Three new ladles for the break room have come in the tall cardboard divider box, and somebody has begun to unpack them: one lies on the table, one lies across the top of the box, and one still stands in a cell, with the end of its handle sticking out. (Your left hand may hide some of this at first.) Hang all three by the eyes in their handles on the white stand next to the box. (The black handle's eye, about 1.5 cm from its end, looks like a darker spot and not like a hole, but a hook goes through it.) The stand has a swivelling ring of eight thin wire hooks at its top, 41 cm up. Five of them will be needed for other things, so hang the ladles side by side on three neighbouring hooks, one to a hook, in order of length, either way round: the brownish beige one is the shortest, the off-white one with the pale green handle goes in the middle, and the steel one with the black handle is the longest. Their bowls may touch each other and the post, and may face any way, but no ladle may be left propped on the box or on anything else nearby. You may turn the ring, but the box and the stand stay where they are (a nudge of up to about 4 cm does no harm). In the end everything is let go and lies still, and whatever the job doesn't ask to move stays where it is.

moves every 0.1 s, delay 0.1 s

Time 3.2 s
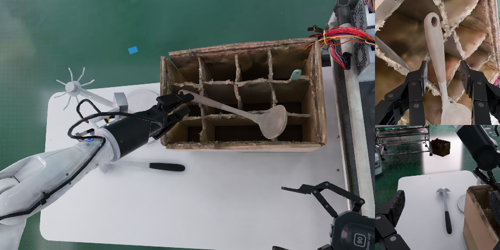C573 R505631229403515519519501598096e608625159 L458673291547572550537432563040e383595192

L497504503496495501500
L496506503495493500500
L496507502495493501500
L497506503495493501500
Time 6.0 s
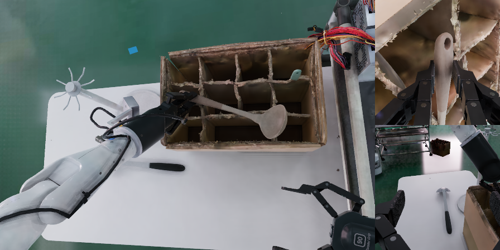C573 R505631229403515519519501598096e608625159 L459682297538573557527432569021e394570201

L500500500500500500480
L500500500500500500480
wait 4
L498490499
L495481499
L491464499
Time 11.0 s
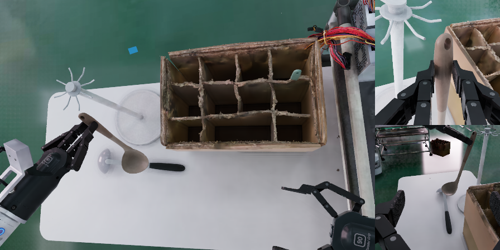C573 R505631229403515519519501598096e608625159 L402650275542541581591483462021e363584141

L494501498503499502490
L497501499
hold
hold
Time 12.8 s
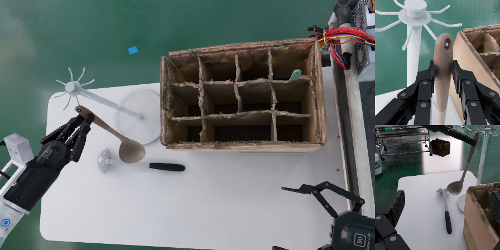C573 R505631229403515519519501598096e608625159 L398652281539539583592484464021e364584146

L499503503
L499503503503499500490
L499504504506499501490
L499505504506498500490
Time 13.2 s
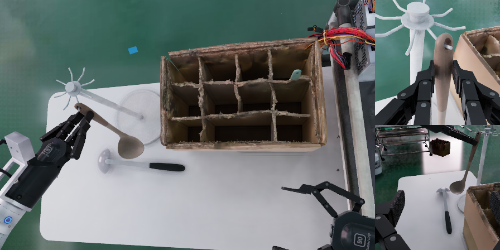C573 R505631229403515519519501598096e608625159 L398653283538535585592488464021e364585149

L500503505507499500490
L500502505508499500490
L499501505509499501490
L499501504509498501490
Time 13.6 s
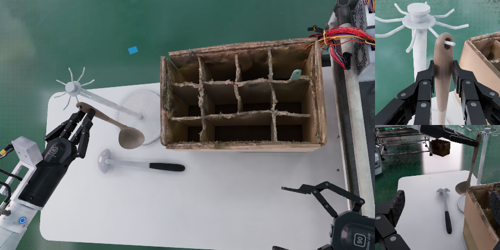C573 R505631229403515519519501598096e608625159 L397654285537526589593495463021e364587153

L499500503509498501490
L500500502505499500490
hold
hold
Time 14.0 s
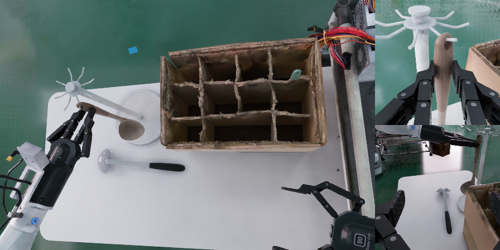C573 R505631229403515519519501598096e608625159 L397654286535519592593499465021e365591156

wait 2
L500499500500500500514
L500499500500500500513
L500499500500500500511
hold
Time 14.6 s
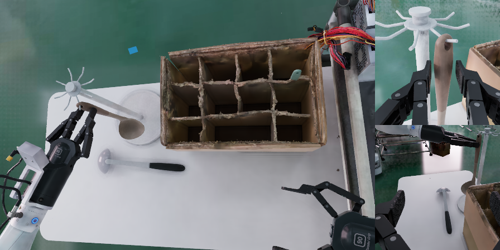C573 R505631229403515519519501598096e608625159 L397654286535519592594499465032e365591156

hold
hold
hold
hold
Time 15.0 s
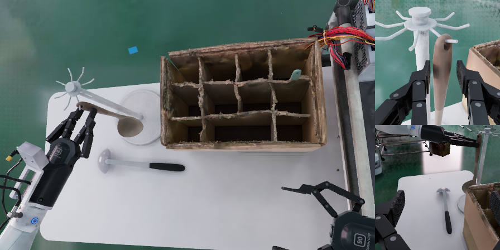C573 R505631229403515519519501598096e608625159 L397654286535519592594499465032e365590155

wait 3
L497499492
L495499484
L492499472
L492500465
L494500477
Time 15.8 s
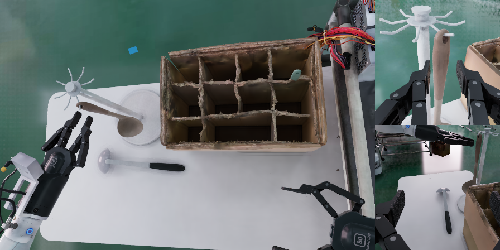C573 R505631229403515519519501598096e608625159 L394653277535519592594499465032e364588152

L513504492498504500500
L532506500497508499500
L536507502497508500500
L535506507498507500500
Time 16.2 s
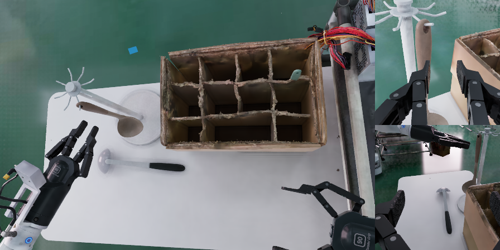C573 R505631229403515519519501598096e608625159 L403655275542522588591497458032e364588151

L534506511498507500500
L536506514498507500500
L521504509499504500500
L521504509500503500500
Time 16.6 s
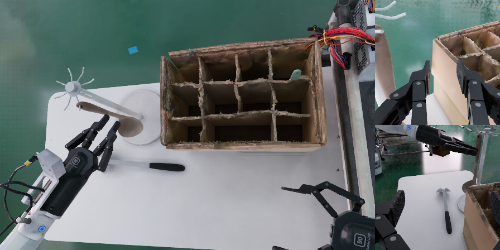C573 R505631229403515519519501598096e608625159 L415657278549524584587495451032e365589156

L527506513499504500500
L536507516498505500500
L522503510500504501500
L522504509500503500500
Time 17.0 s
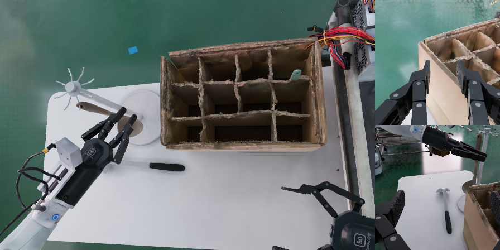C573 R505631229403515519519501598096e608625159 L426659283553525581584495446032e366591162

L526506513499503500500
L535508515499504500500
L522503510e504509510
L522504510500502500500
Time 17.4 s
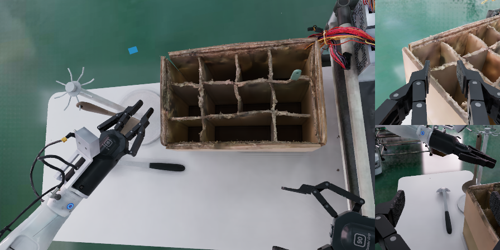C573 R505631229403515519519501598096e608625159 L436660287556525579582495443032e368594168

L527508512499502500500
L535508515499503500500
L522505509
L521504509500502500500
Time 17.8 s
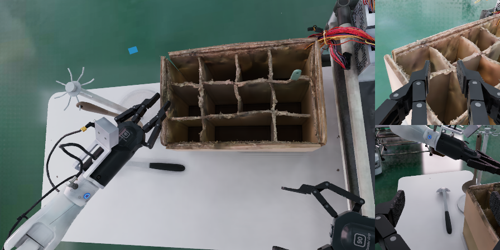C573 R505631229403515519519501598096e608625159 L446663291559527576580495440032e371598173

L526506513
L535507515500502500500
L523506508
L522506508e508516507
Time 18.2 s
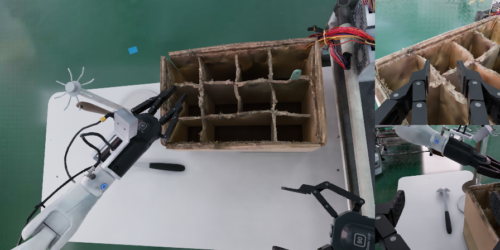C573 R505631229403515519519501598096e608625159 L457665296560526575579495438032e375602178

L526508511501500500500e510522508
L537508511
L523506506
L523505506
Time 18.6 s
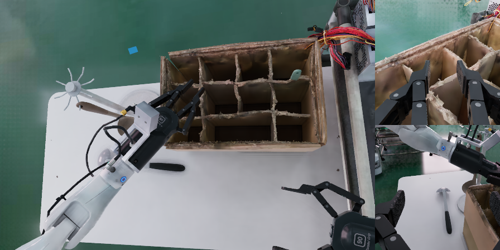C573 R505631229403515519519501598096e608625159 L467667299561525575578496438032e379609182

L528507510501500500500
L539508510
L522507506
L521506505500498499500e515530496
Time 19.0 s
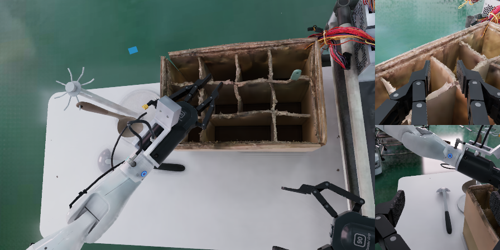C573 R505631229403515519519501598096e608625159 L478669303561524575578497438032e386619183

L527508508502498500500e525546491
L541509504500499496500
L522507504
L522507503500498499500
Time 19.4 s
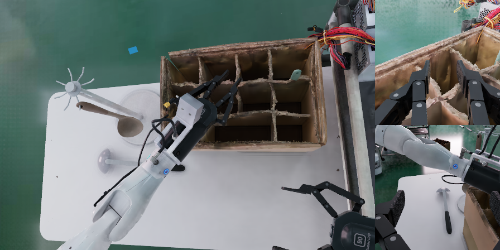C573 R505631229403515519519501598096e608625159 L489671305560522577579498439032e396634180

L528507505501497500500
L540509501501497499500e558547484
L524505500e537527490
L524505497501498499500
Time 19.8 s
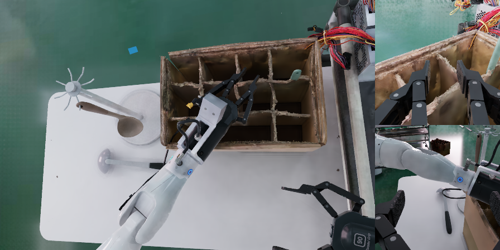C573 R505631229403515519519501598096e608625159 L500673306557520580581500442032e413648175

L528505497502496499500
L538507493502496499500
L525504496501497500500
L519503495501497500500
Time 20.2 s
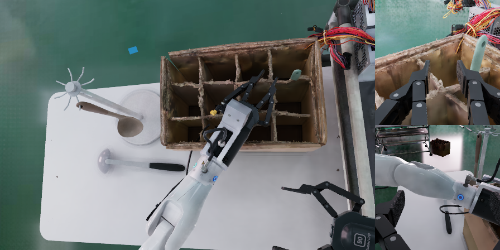C573 R505631229403515519519501598096e608625159 L511674305553518583584501446032e428655169

L516503494501497500500e522506489
L519504491501498499500e510503494
L514500494503499502500
L513503494502499503500
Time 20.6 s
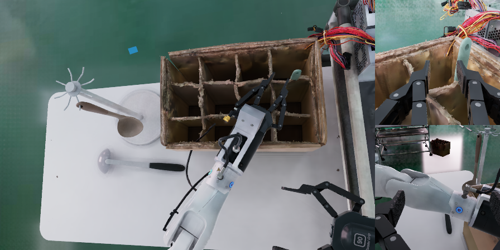C573 R505631229403515519519501598096e608625159 L516674303550516585586499450032e435657166

L511503495502499503500
L510502496503500503500
L509502496502500502500
L509502496
